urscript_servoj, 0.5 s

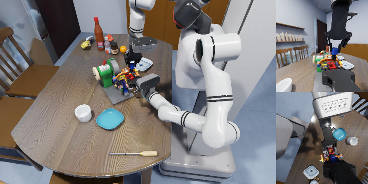R joints 119 95 -135 -59 -83 -101 -214, 295 34 293, 15 -13 -98, 90 43 8, 27. L joints 10 -86 137 107 5 18 -30, 299 50 217, 63 -76 -16, -77 -63 -1, 30. Camera 158 725 807, 11 -70 -71, -99 -15 -1
servoj([2.0742, 1.6533, -2.3622, -1.0276, -1.4456, -1.7617, -3.7381]) # right
rq_move(149) # right
servoj([0.1823, -1.5081, 2.3858, 1.8668, 0.0823, 0.3214, -0.5213]) # left
rq_move(136) # left

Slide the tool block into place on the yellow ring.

servoj([2.0734, 1.7024, -2.3785, -0.9858, -1.4700, -1.7243, -3.7583]) # right
rq_move(255) # right
rq_move(255) # left
